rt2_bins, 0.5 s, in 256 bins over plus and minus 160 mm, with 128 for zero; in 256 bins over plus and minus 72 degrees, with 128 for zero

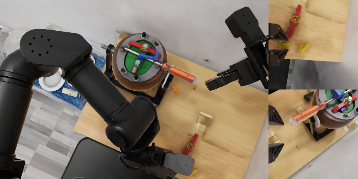R 467 -142 237, -7 24 -97, 82 -55 -19, 43. L 207 -161 51, 8 -49 -87, -99 -16 0, 19. Camera 211 -4 884, 21 9 -97, 42 -91 0

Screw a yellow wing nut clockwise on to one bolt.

0 128 128 128 128 128 128 152 128 127 123 128 128 128 210
